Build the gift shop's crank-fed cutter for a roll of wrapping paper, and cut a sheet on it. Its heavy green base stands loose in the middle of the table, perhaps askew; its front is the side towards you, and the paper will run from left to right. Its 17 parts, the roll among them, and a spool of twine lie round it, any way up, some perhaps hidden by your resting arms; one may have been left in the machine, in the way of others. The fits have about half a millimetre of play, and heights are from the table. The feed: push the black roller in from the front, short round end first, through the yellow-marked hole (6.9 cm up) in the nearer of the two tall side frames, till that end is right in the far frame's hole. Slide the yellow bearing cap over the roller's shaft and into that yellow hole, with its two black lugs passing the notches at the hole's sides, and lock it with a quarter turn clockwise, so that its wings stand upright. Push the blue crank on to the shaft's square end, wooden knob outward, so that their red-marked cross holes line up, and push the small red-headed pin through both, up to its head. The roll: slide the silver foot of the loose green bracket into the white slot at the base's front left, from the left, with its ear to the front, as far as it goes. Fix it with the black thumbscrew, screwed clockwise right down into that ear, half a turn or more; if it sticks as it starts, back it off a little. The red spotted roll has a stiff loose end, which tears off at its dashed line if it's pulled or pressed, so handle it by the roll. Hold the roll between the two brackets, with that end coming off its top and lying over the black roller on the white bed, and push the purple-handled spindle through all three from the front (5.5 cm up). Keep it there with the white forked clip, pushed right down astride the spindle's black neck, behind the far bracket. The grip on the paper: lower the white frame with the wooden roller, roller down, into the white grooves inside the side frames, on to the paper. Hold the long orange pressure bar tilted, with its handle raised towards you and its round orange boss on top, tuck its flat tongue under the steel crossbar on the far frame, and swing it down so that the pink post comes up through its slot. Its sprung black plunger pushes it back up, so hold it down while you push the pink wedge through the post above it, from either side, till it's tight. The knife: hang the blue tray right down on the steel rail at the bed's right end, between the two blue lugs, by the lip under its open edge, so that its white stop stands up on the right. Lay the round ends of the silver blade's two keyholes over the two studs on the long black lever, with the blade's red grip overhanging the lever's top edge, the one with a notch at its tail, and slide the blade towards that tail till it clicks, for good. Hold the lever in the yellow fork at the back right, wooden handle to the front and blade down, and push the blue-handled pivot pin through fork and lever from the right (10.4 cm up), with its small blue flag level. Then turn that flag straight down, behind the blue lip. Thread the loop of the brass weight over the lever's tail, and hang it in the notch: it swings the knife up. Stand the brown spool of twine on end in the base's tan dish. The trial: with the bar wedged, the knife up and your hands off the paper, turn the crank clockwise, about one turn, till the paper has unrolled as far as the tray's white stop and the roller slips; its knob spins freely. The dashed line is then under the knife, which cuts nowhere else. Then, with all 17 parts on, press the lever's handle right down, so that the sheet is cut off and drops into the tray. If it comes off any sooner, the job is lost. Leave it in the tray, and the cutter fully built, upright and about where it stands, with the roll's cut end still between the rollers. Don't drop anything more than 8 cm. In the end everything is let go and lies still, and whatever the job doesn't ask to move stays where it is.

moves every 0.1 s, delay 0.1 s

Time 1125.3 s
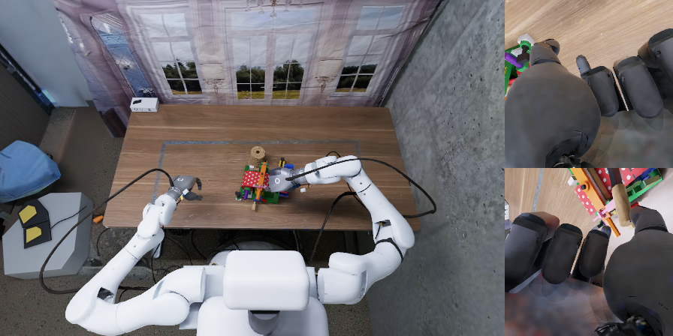C561 R532777384508588546598502480031e621742322 L449795386521598496476509597028e389739269

L478484519484482488500
L483488515488486491500
L487490512491490493500
L494496506495495496500
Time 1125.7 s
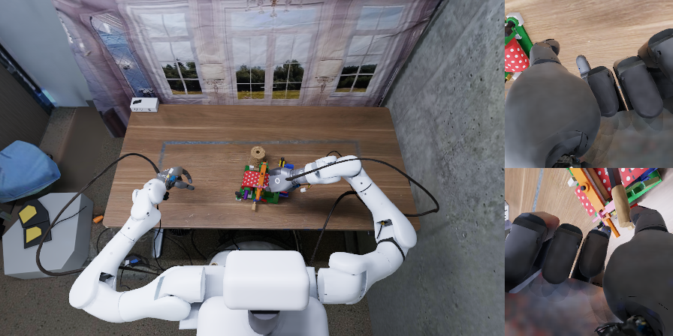C561 R532777384508588546598502480031e622740322 L441790392538591483458533584028e389740279

Re503494500 L498498503e501504504
Re503494500
L503501499
L503500499
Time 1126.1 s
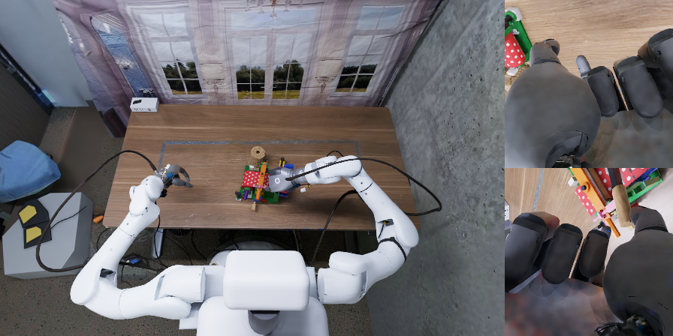C561 R532777384508588547598502480031e622739322 L439790394540590482456536582028e389740282

L503500499
L503500499
L503500499
L503500499
L503500499
L502500499
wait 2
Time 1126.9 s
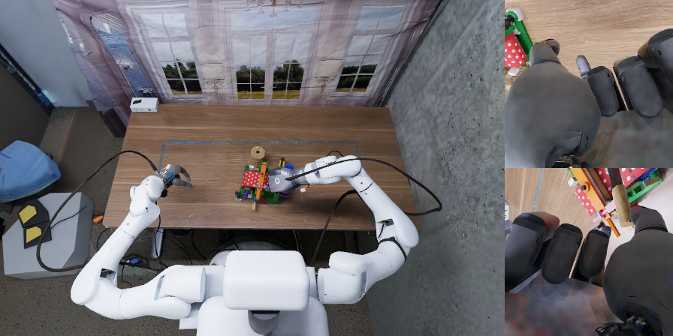C561 R532777384508588547598502480031e622739322 L440790394540590482456536582028e389740282

hold
R501505503
R501510506
R501512506
R501511504
R501510504e502498499
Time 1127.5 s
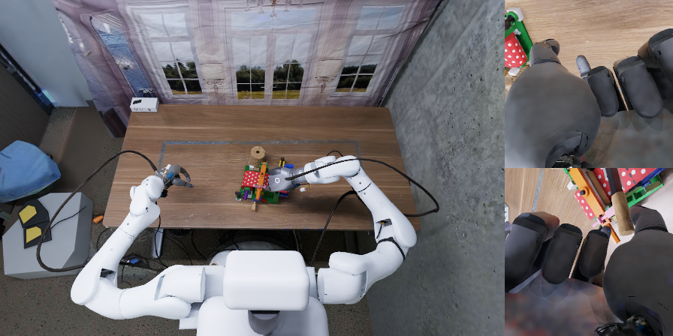C561 R533780386508588547598501480031e622740322 L440790394540590482456537582028e389740282

R501508503e503496499
R502506503
R501506503
R501507504
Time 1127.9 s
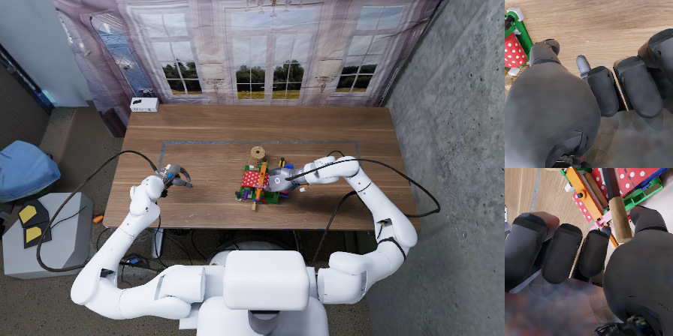C561 R533783388508588547598502480031e622740322 L440790394540590482456537582028e389740282

R500507503
R500505501500500500469e503496499
R500503499500500500469e504495499
R501501499500500500488
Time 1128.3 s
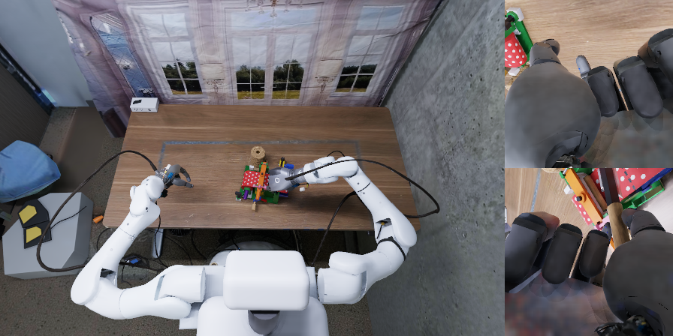C561 R533785389508588547598502480015e622740322 L440790394540590482456537582028e389740282

R501500500500500500488
R501500500500500500488
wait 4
R500506496504500499490
R499512493508500499490
